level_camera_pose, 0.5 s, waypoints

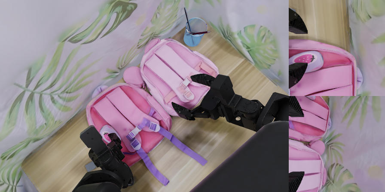R 118 763 252, -68 55 48, 59 2 81, 105. L -151 893 91, -31 87 39, 78 -1 62, 61. Camera 987, 0 96 29, 100 0 0
R529691313432555548559502581105 L462723273469587539578499562061

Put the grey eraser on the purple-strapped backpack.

L448727253479591534585500553062
